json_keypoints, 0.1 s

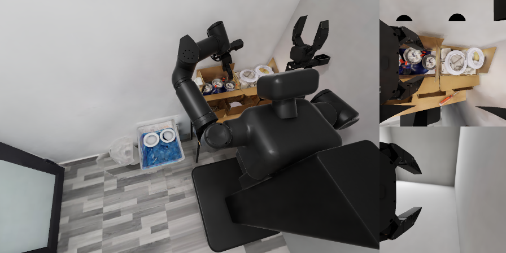R 328 -239 608, 28 11 95, 96 -11 -27, 107. L 503 -49 199, 0 -34 -94, -100 0 1, 90. Camera -206 369 885, 49 -11 -86, -23 -97 0
{"right": {"points": [293.9, -252.3, 493.9, 266.7, -232.7, 625.5, 388.5, -246.2, 591.1]}, "left": {"points": [503.6, -8.7, 312.2, 448.1, -49.5, 199.6, 558.0, -49.4, 199.0]}}

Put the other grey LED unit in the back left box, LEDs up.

{"right": {"points": [294.0, -252.4, 493.8, 267.1, -232.9, 625.3, 388.3, -246.3, 591.1]}, "left": {"points": [493.5, 8.3, 358.6, 438.7, -32.6, 245.7, 548.4, -32.7, 245.8]}}
